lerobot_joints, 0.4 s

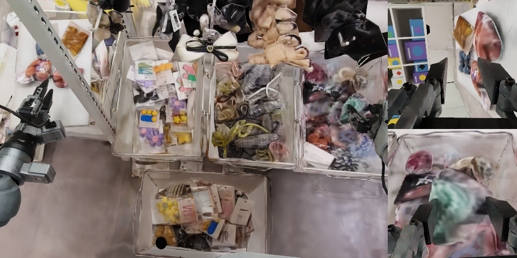R joints -19 11 -50 109 85 -3 24, 525 -338 204, 78 11 -62, 12 -99 -1, 52. L joints 68 12 25 -114 -6 14 -48, 451 453 303, 97 -3 -25, -25 0 -97, 34. Camera 103 64 1082, 34 3 -94, 10 -100 0
{"right_j1.pos": -19.2, "right_j2.pos": 11.5, "right_j3.pos": -50.1, "right_j4.pos": 109.2, "right_j5.pos": 84.5, "right_j6.pos": -2.7, "right_j7.pos": 24.1, "right_grip.pos": 51, "left_j1.pos": 68.1, "left_j2.pos": 11.6, "left_j3.pos": 25.2, "left_j4.pos": -113.6, "left_j5.pos": -5.6, "left_j6.pos": 13.8, "left_j7.pos": -48.5, "left_grip.pos": 33}

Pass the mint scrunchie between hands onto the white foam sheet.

{"right_j1.pos": -21.2, "right_j2.pos": 10.9, "right_j3.pos": -48.0, "right_j4.pos": 109.8, "right_j5.pos": 84.1, "right_j6.pos": -2.4, "right_j7.pos": 24.1, "right_grip.pos": 11, "left_j1.pos": 68.1, "left_j2.pos": 12.2, "left_j3.pos": 25.5, "left_j4.pos": -114.2, "left_j5.pos": -5.8, "left_j6.pos": 13.7, "left_j7.pos": -48.8, "left_grip.pos": 33}
